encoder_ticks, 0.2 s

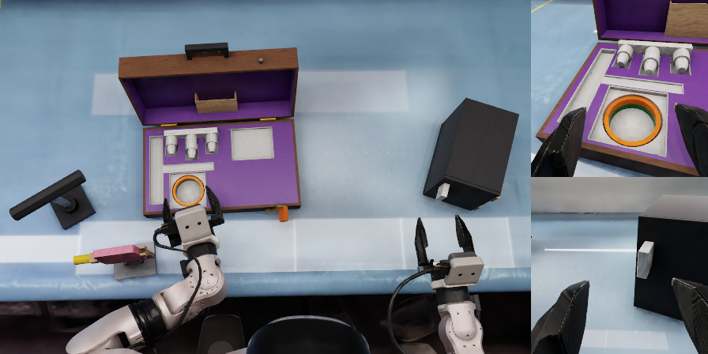R joints 27 -48 8 -10 44 -28 -2, 249 -261 97, 100 6 -8, 6 -100 0, 59. L joints -21 51 -60 -22 -55 -11 75, 302 170 61, 89 28 -37, 30 -95 -1, 69. Camera 98 33 940, 27 0 -96, 0 -100 0
2357,1499,2141,1930,2543,1728,2021,59,1806,2632,1370,1799,1420,1923,2906,69

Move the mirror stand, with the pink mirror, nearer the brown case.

2357,1499,2141,1930,2543,1728,2021,60,1877,2651,1324,1720,1509,1905,2931,69
